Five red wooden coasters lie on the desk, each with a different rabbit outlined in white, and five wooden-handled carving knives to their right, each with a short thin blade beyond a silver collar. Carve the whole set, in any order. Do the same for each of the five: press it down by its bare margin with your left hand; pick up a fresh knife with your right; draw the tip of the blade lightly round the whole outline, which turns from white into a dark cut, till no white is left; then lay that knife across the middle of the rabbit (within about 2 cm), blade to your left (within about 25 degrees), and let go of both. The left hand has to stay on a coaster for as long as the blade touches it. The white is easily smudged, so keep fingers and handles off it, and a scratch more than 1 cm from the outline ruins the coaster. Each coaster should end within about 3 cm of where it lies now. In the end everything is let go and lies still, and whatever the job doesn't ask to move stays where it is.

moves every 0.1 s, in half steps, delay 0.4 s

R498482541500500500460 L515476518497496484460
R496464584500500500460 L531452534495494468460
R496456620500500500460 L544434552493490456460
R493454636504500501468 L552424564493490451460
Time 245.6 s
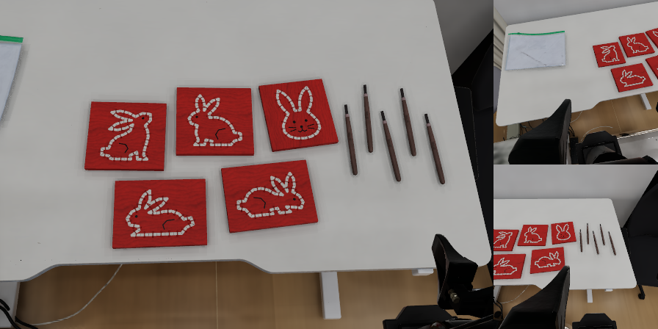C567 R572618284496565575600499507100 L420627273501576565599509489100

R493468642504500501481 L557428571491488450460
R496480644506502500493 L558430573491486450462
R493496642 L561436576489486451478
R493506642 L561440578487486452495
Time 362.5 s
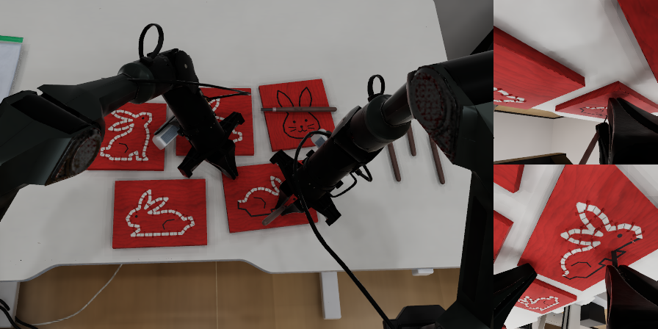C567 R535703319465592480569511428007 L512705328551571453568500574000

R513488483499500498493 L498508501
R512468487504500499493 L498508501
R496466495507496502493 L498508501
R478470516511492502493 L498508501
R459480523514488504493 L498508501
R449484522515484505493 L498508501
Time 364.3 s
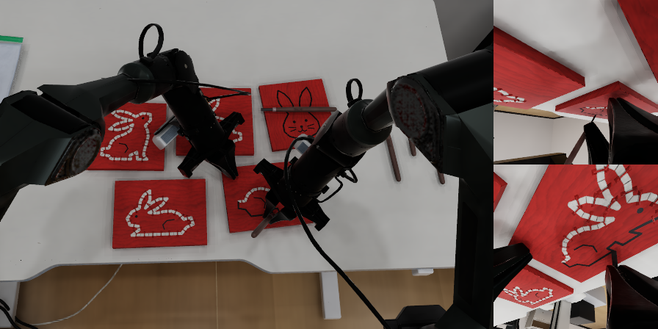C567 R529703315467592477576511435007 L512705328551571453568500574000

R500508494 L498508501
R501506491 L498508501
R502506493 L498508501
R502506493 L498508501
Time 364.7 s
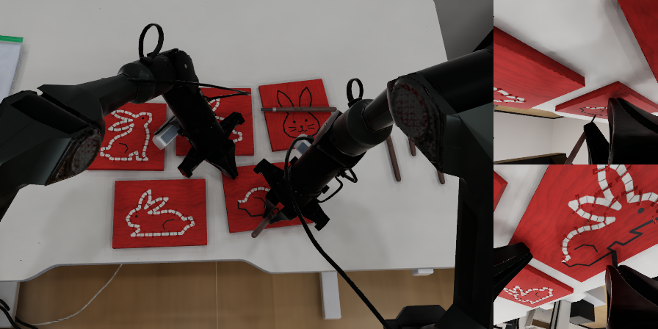C567 R529703315467591477576511436007 L512705328551571453568500574000

R501506496 L498508501
R501506496 L498508501
R500486500504500499493 L498508501
R501468502507500502493 L498508501
R487466507510496503493 L498508501
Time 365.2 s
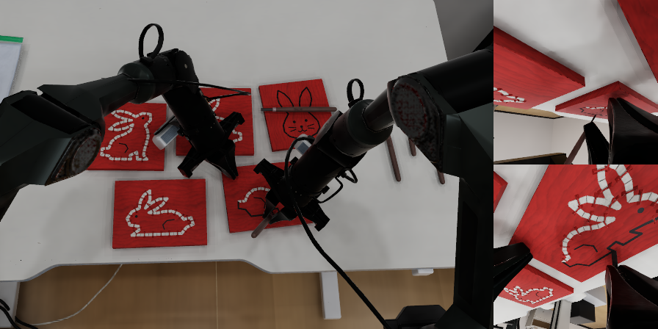C567 R529703315467591477575511435007 L512705328551571453568500574000

R471468521515492505493 L498508501
R452476532517488507493 L498508501
R443482537517486507493 L498508501
R439482543518488509493 L498508501
R444484541515490507493 L498508501
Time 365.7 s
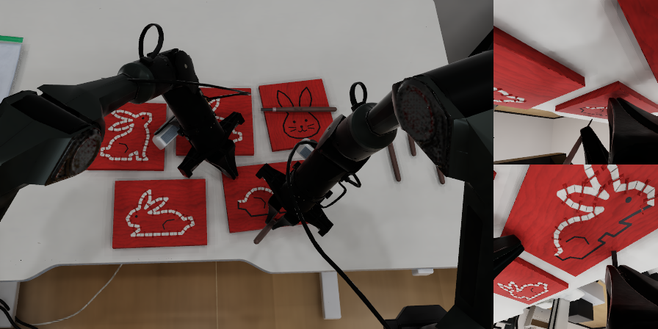C567 R529701312467591476576511436007 L512705328551571453568500574000

R453488536513490506493 L498508501
R468490528510494505493 L500508500
R473496525508496504493 L498508501
R474498522508496504493 L498508501
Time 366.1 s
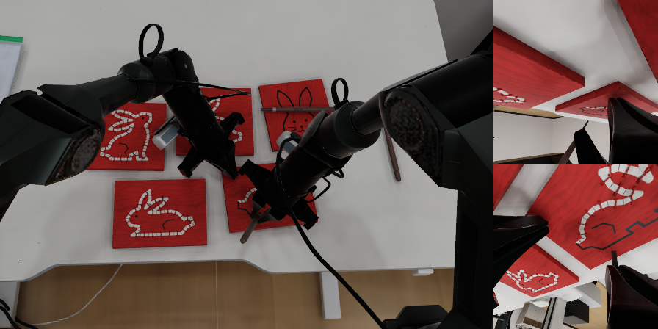C567 R522699314466592479580516443007 L512705328551571453568500574000

R472500523508496504493 L498508501
R474500524508496504493 L498508501
R473500526508498504493 L498508501
R477498525508498504493 L498508501
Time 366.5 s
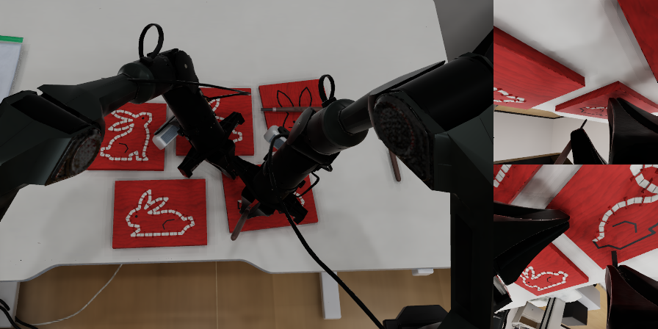C567 R518699316466592480582518446007 L512705328551571453568500574000

R481496524508500504493 L498508501
R486496522505500502493 L498508501
R486494522506500504493 L498508501
R486492522508500504493 L498508501
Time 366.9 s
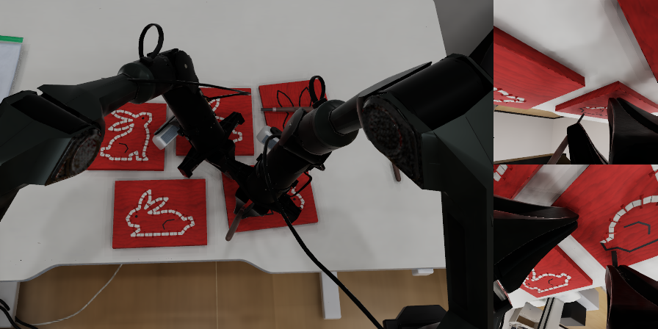C567 R516701317466592479583519448007 L512705328551571453568500574000

R486490522508500504493 L498508501
R486490522508500504493 L498508501
R488490521508500504493 L498508501
R490490519505500502493 L498508501
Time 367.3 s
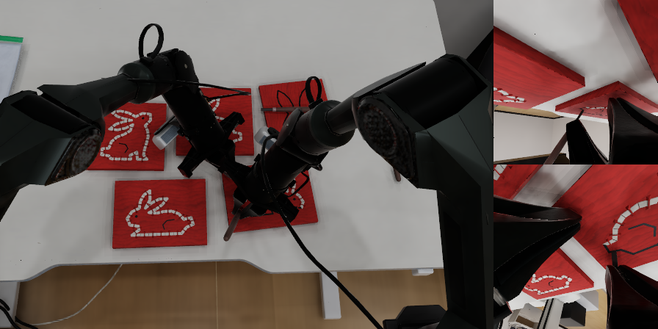C567 R515702317466592479583519448007 L512705328551571453568500574000

R492492513 L498508501
R494494508 L498508501
R497494503 L498508501
R499496503 L498508501
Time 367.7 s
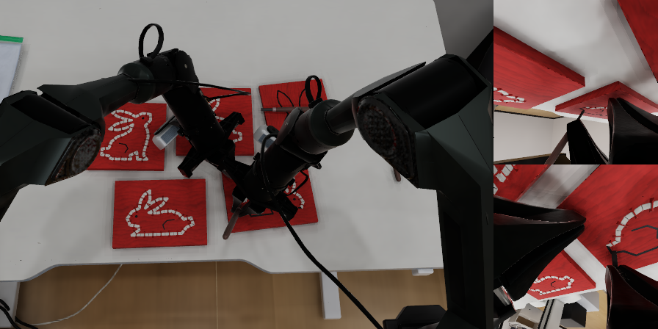C567 R515702318466592480583520448007 L512705328551571453568500574000

R499496503 L500508500
L498508501
L498508501
L498508501
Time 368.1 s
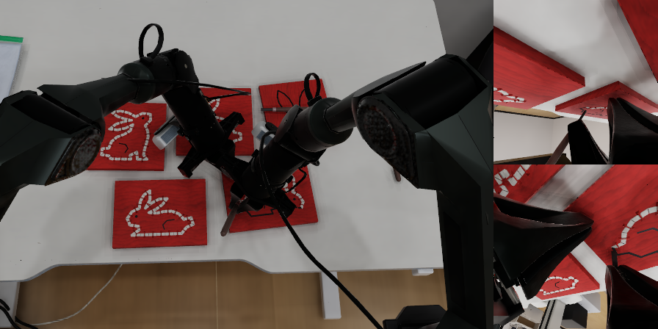C567 R514702319465592481583521448007 L512705328551571453568500574000

L498508501
R500506500 L498508501
R502514499 L498508501
R504516501497502499493 L498508501
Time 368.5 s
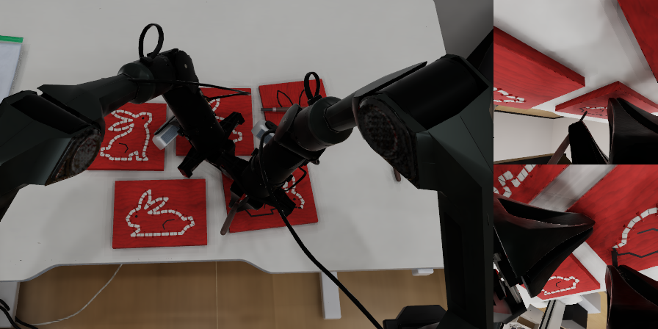C567 R514701319465592482583521448007 L512705328551571453568500574000

R510520499 L498508501
R516516497495506498493 L498508501
R522514496495506498493 L498508501
R525512500495508498493 L498508501
R527510497495508498493 L498508501
R523510492495506498493 L498508501
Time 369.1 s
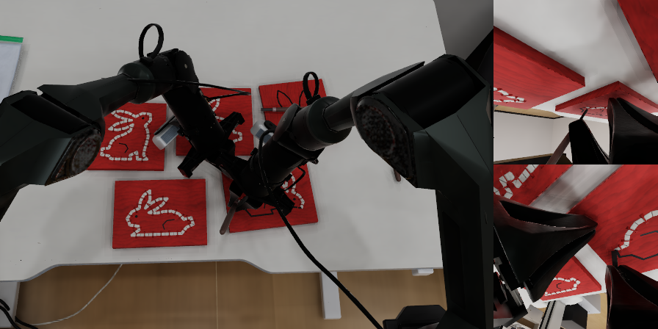C567 R513702320465592482583521449007 L512705328551571453568500574000

R517510488495504498493 L498508501
R511508488 L498508501
R509508488 L498508501
R505496490497500499493 L498508501
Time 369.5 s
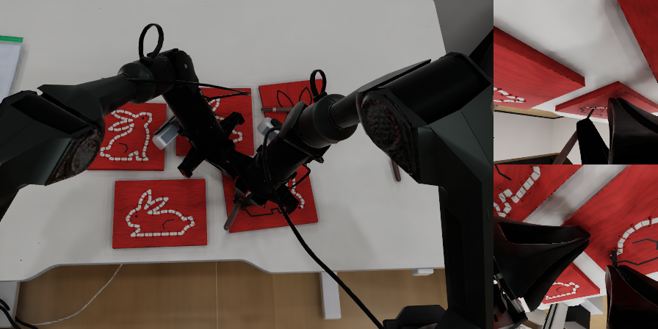C567 R516702321465592482582521446007 L512705328551571453568500574000

R502482489500498500493 L500508500
R501486491 L498508501
R500494494 L498508501
R502510493 L498508501
R502516493496500499493 L498508501
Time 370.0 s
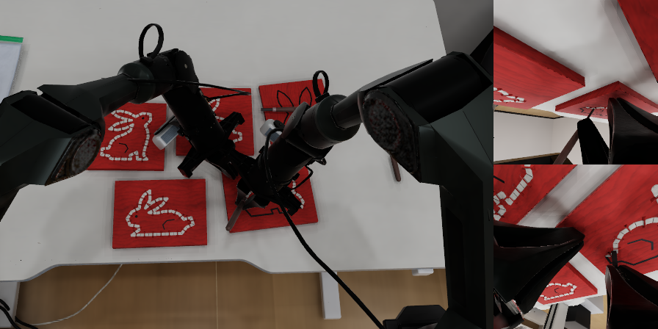C567 R517702321465592482581520445007 L512705328551571453568500574000

R506518498497502499493 L498508501
R507520502 L498508501
R507514513499504498493 L498508501
R509510520500506500493 L498508501
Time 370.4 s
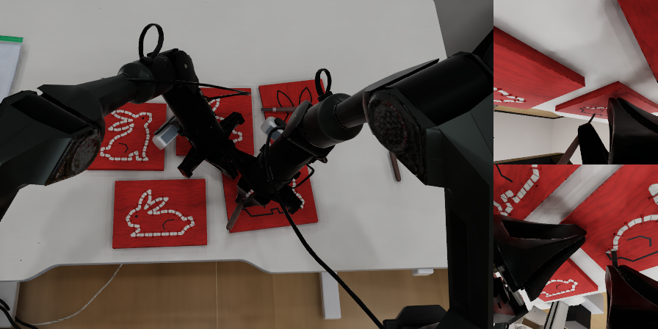C567 R516701321465592483581521446007 L512705328551571453568500574000

R512506521500508500493 L498508501
R512506517500506500493 L498508501
R510508511 L498508501
R510508511499504498493 L498508501
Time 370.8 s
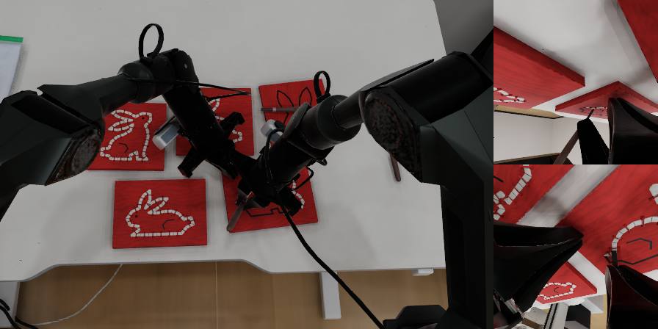C567 R517702321465592482581520445007 L512705328551571453568500574000

R512508509497506499493 L498508501
R513508506 L498508501
R513508506497506499493 L500508500
R513508506 L498508501
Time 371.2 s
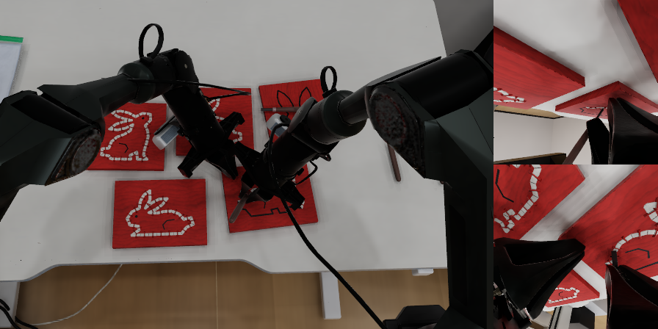C567 R518702324464592484579521443007 L512705328551571453568500574000

R514508504497506499493 L498508501
R516508503 L498508501
R517508500 L498508501
R518508498497506499493 L498508501
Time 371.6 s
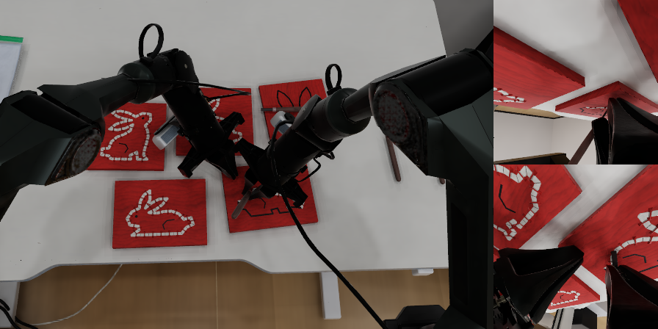C567 R520702326464592485578521441007 L512705328551571453568500574000

R518508496495506498493 L498508501
R518508496495506498493 L498508501
R519508493495504498493 L498508501
R520508491495504498493 L498508501
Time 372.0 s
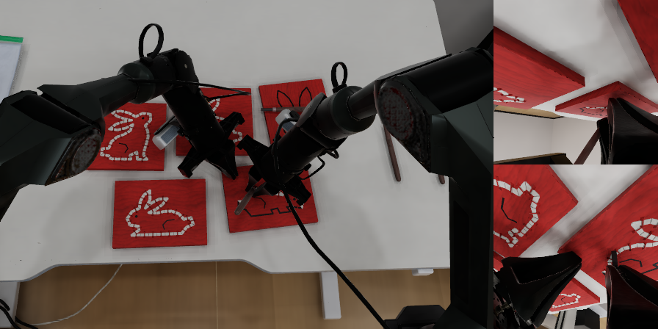C567 R521702327464592486576521439007 L512705328551571453568500574000

R521508486495504498493 L500508500
R520508484495504498493 L498508501
R520506484495504498493 L498508501
R520506484495504498493 L498508501
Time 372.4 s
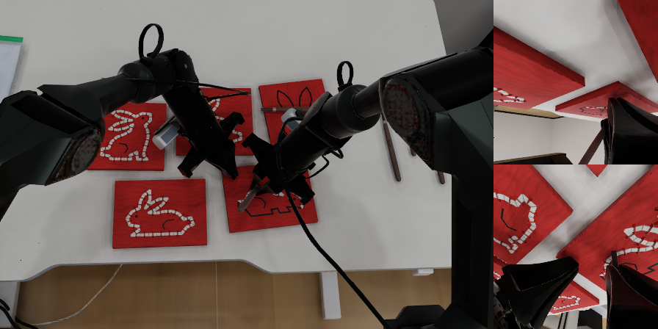C567 R523703328463592486575520437007 L512705328551571453568500574000

R522506484495504498493 L498508501
R521506482495504498493 L498508501
R521506482493504498493 L498508501
R519506481494504496493 L498508501
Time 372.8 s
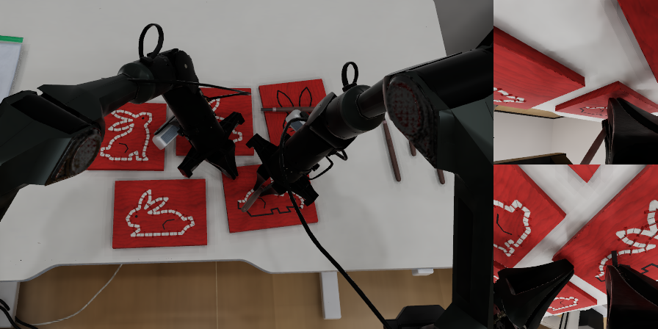C567 R525703327464592486574519435007 L512705328551571453568500574000

R519506483494504496493 L498508501
R519506483494504496493 L498508501
R518506485495502498493 L498508501
R517506488 L498508501
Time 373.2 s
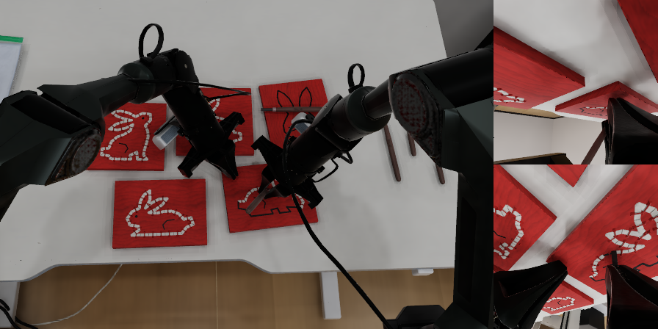C567 R527703326464592485573518434007 L512705328551571453568500574000

R513506489 L498508501
R509506490 L498508501
R508492493499500498493 L498508501
R507480495502500499493 L498508501
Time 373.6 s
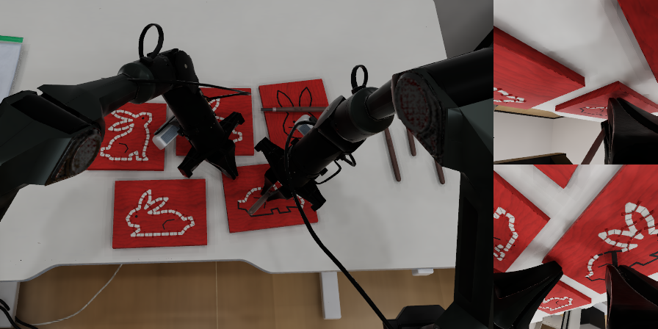C567 R528703325464592485572517433007 L512705328551571453568500574000

R507484495 L498508501
R504496499 L498508501
R505502496 L498508501
R504504494 L498508501
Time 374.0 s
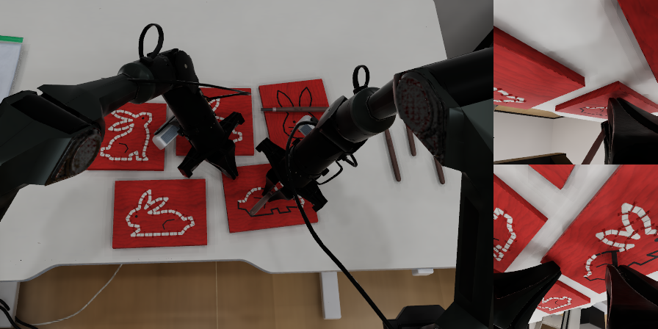C567 R529702325464592484572517433007 L512705328551571453568500574000

R504504494 L498508501
R506504494 L498508501
R506504494 L498508501
R504504494 L498508501
R504504499 L498508501
R504502499 L498508501
R504502501 L498508501
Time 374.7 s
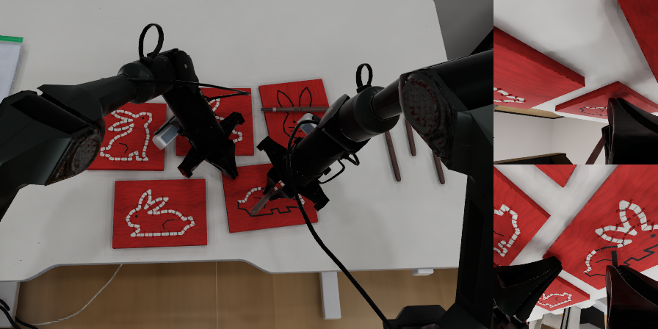C567 R529700325464592485572517433007 L512705328551571453568500574000

L498508501
L498508501
L498508501
L498508501
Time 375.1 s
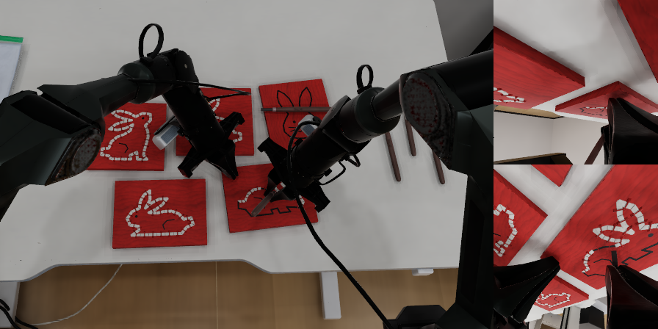C567 R529701324464592485572517433007 L512705328551571453568500574000

R499510498497500499493 L498508501
R499518498 L498508501
R502520499496502499493 L498508501
R503516503 L498508501
R508510506497504499493 L498508501
R513508506497506499493 L498508501
R517508505499506496493 L498508501
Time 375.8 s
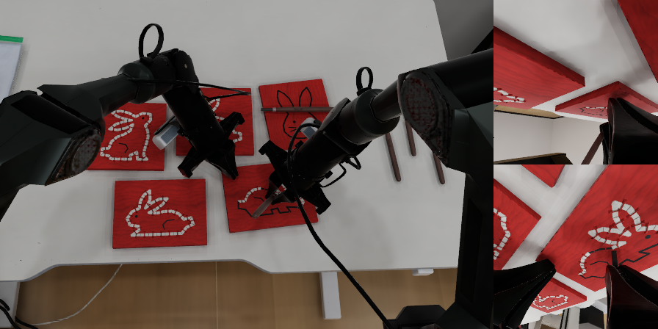C567 R530702323465592484572515432007 L512705328551571453568500574000

R517508505499506496493 L498508501
R518508502499506496493 L498508501
R517508500497506497493 L498508501
R516508498497504497493 L498508501
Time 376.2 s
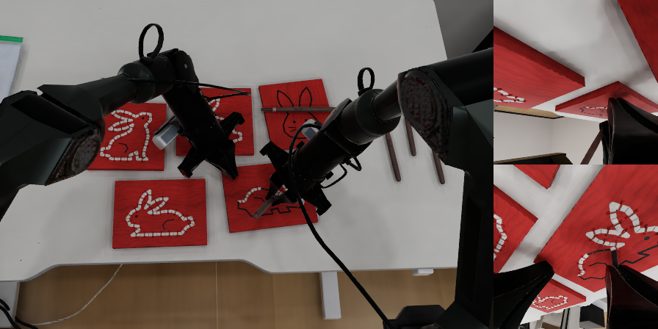C567 R531703323464592483571515431007 L512705328551571453568500574000

R514508497 L498508501
R511508496 L498508501
R509508497 L498508501
R508488497504502499493 L498508501
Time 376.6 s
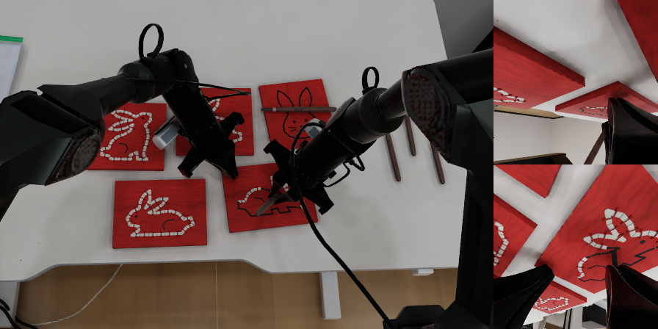C567 R532703324464592483570515430007 L512705328551571453568500574000

R506470498506500500493 L498508501
R496466508509498501493 L498508501
R482470521510496505493 L498508501
R472480535510496505493 L498508501
R463486547513494506493 L498508501
R463496547510494505493 L498508501
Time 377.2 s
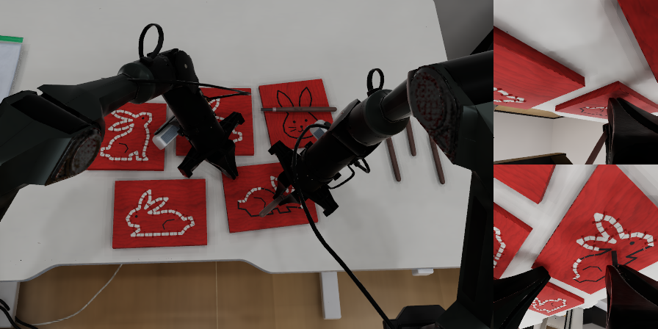C567 R534701324465592485569515429007 L512705328551571453568500574000

R468510537506496504493 L498508501
R479514518 L498508501
R486512507 L498508501
R488510502 L498508501
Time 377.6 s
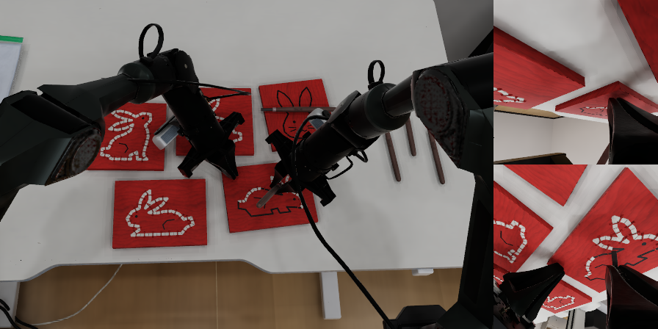C567 R531699329463592490570520431007 L512705328551571453568500574000

R486514503498498501493 L498508501
R487514500 L498508501
R489510498498496501493 L498508501
R490508491 L498508501
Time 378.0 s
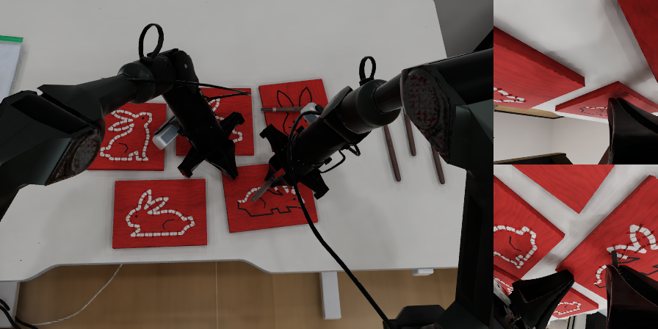C567 R530702331463592490570520431007 L512705328551571453568500574000

R491508482496496499493 L498508501
R491508480496496499493 L498508501
R493508475493496498493 L498508501
R494508472493496498493 L498508501
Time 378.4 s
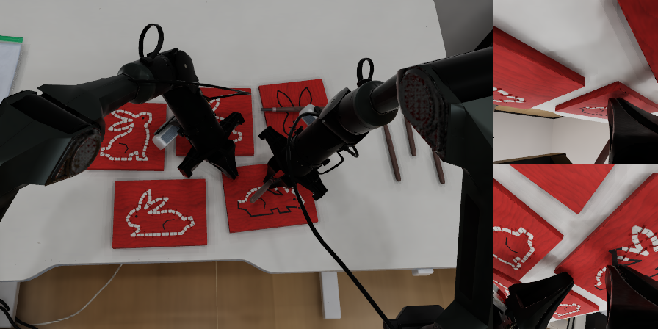C567 R529703331463592489570520431007 L512705328551571453568500574000

R496508470493496498493 L498508501
R499508468491496499493 L498508501
R503506467491498499493 L498508501
R504506464491498499493 L498508501
R506506462490498497493 L498508501
R508506463489500498493 L498508501
R509506465489500498493 L498508501
R511506466491500499493 L498508501
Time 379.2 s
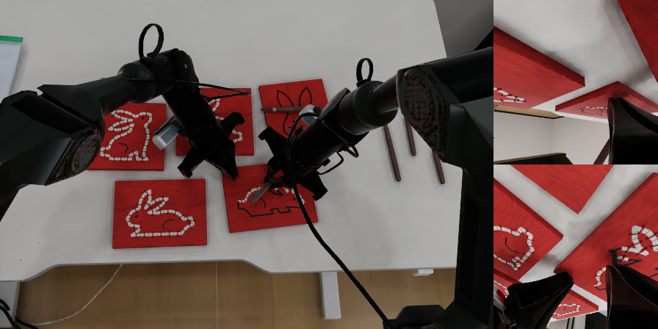C567 R530703331463592489570520432007 L512705328551571453568500574000

R511506466491500499493 L498508501
R514508467491502499493 L498508501
R515508471490502497493 L498508501
R515506469490502497493 L498508501
